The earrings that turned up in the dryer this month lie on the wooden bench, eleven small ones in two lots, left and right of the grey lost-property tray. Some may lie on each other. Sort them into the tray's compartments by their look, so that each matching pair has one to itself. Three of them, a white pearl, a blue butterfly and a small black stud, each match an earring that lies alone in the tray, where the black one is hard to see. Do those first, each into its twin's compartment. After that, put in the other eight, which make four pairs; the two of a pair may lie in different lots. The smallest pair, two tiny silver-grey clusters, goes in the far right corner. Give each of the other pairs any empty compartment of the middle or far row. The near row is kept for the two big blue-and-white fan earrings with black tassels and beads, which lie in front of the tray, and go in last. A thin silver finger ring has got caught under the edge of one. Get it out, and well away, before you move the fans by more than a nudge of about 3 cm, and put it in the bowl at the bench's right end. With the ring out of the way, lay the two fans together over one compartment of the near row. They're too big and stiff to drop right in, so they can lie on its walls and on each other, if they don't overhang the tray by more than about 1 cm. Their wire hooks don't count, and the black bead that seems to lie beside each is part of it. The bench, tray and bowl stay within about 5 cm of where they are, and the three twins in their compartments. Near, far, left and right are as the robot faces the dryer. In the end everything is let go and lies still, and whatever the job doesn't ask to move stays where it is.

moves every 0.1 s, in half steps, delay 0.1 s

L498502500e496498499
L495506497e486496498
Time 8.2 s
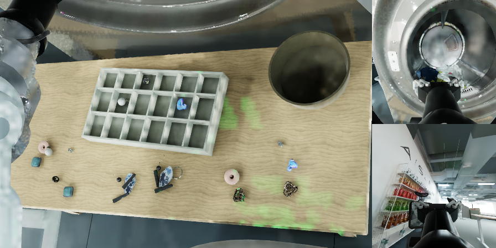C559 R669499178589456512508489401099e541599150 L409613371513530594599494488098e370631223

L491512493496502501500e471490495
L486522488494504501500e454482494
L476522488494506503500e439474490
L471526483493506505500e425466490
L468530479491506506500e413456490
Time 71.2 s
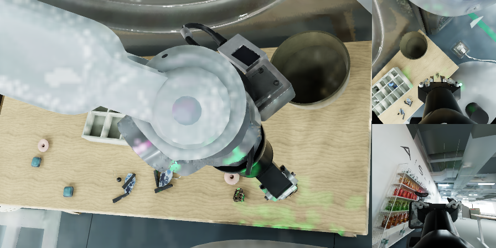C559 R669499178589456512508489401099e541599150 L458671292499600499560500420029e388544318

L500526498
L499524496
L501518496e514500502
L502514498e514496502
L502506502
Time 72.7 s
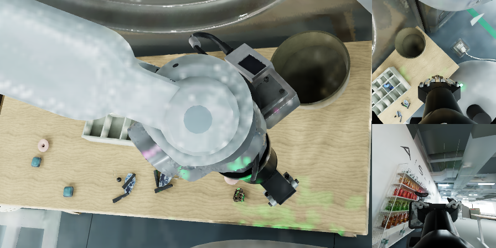C559 R669499178589456512508489401099e541599150 L458672291499600498559499420016e390544318

L504476513
L501494508
hold
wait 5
L481490519500504500500
L462482541500508500500
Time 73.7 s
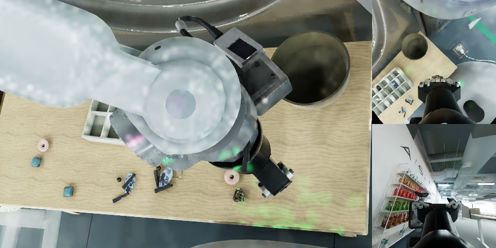C559 R669499178589456512508489401099e541599150 L458667292500600498559499419016e388538317

L469486542
L465490546502502500500e480458491
L456494550502504500500e482448489
L447490572504504501500
L468490552
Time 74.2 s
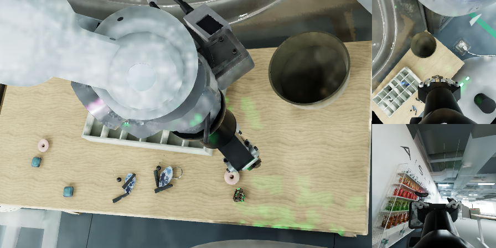C559 R669499178589456512508489401099e541599150 L450665300500600497554498416016e382531315

L466494550504500499500e494458489
L456498552502504500500e498450486
L447494572505506503500
L471492554
L467500546502502500500e505468491
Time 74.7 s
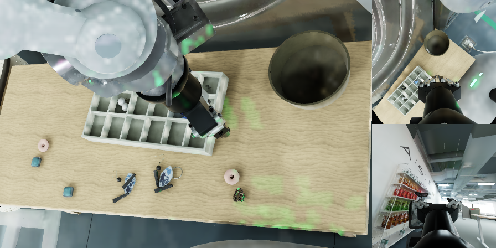C559 R669499178589456512508489401099e541599150 L439664313499600498550499414016e377522312

L463506545502506498500e515464491
L459504558504506501500
L482498536
L482504527502502502500e530476497
L481508521500506500500e542470497
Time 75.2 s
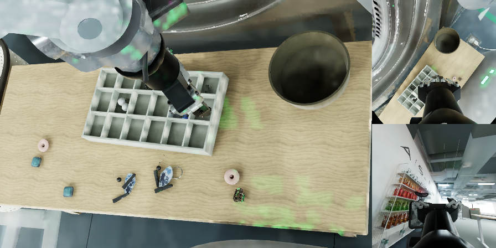C559 R669499178589456512508489401099e541599150 L432666321500600498547498412016e378518311

L479506530504508501500
L490500524504504501500
L495508509e531490501
L499514504e537492502
L499514504
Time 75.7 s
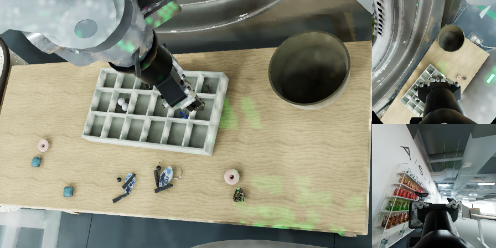C559 R669499178589456512508489401099e541599150 L429668325500600499545499411016e384514311

L503514504
L500516500
L498518498
L498512498500500500514
L498508498500500500507
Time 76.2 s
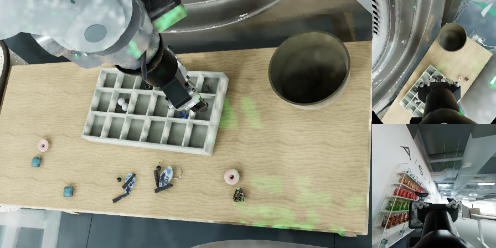C559 R669499178589456512508489401099e541599150 L429671325500600499545500411016e388515311

L498504500e508500501
Le508498501
hold
hold
hold
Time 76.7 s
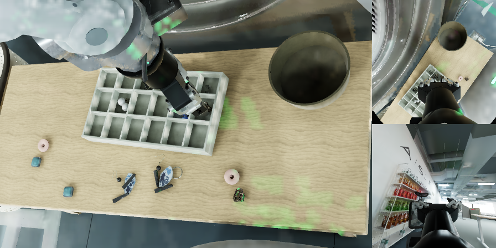C559 R669499178589456512508489401099e541599150 L429671325499600499545500411023e388515311

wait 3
L500482500
L500464500
L507456481500486500506
L514456465500472500506
L521470442498470500505
L521482434500470500500
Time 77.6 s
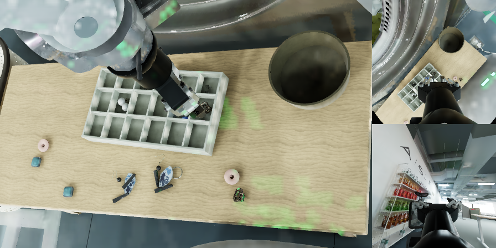C559 R669499178589456512508489401099e541599150 L430664321499600499557500418027e387510309

L514492449500484498500
L513502445498484498500
L518508438500474500500
L515508443498484500500e478534512
L513514443496486501500e467548518
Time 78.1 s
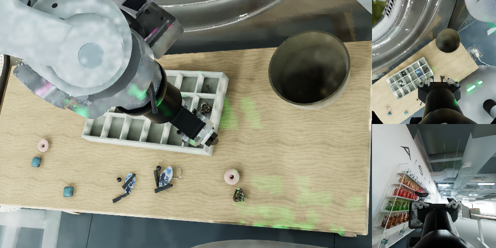C559 R669499178589456512508489401099e541599150 L435662309499600501573501431028e388509309

L513518443496476499500
L511520435494480499500
L505514459496492501500e472546513
L504512467496492501500e464552512
L506516464495486497500
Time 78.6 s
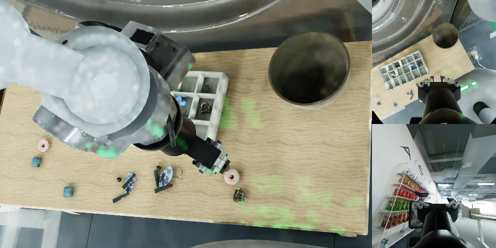C559 R669499178589456512508489401099e541599150 L438665300499600501581501442028e383518312

L504518463496490499500
L505514469496492501500e479544508
L506510475498494500500e473548507
L504512473496492499500
L502512473496494499500
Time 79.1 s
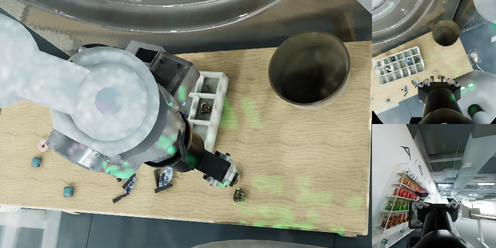C559 R669499178589456512508489401099e541599150 L439667295499600500586501449028e378527314

L504510477498494500500
L503508479e474542502
L501504484e472538501
L497506484
L496504490
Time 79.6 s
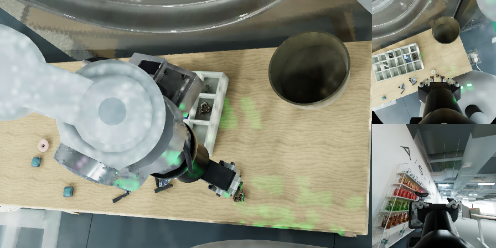C559 R669499178589456512508489401099e541599150 L440669293499600500588501452028e375533314

L501502494
L501502494
L499500496
hold
hold
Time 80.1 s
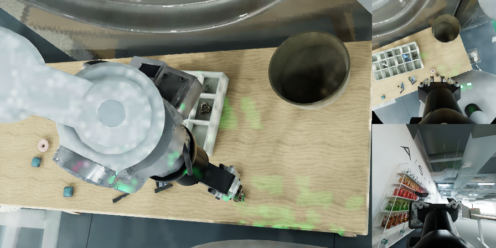C559 R669499178589456512508489401099e541599150 L439669292499600499588500452028e375535314

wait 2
L504508497
L508514497
L506522497e490538502
L504526497e484546501
L499530492
L497528494
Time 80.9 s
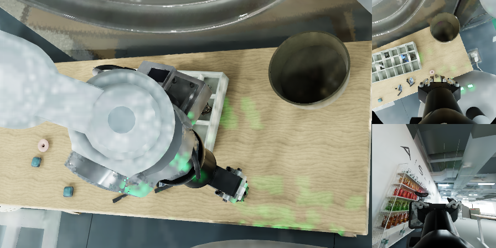C559 R669499178589456512508489401099e541599150 L441672292500600500587500451028e374540315

L498520498
L498516498e485528496
L498512498e481528497
L499510496
L498506498498498500482
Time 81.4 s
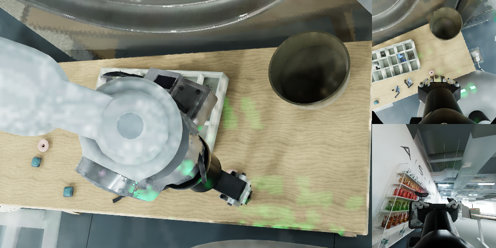C559 R669499178589456512508489401099e541599150 L441676291500600499587500451028e372546315

L500502502500498498482
L500502502500498498486
L498502500500498500495
L500494498500500500495
L500486498500500500495e487502496
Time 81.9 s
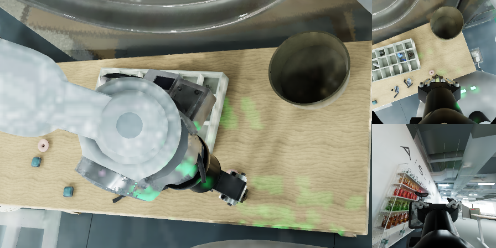C559 R669499178589456512508489401099e541599150 L440677291500600499588499452016e371546314

L500454500500500500505e474486492
L500430500
L503450506
L504478511
L499496506
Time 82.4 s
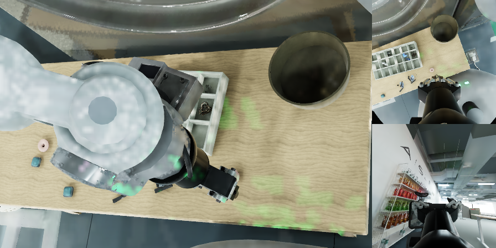C559 R669499178589456512508489401099e541599150 L440667291500600498588500452016e367542313

L501498504
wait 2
L492490526500514500500
L486484547500528500500
L478484575504526499500
L475486581504524499500
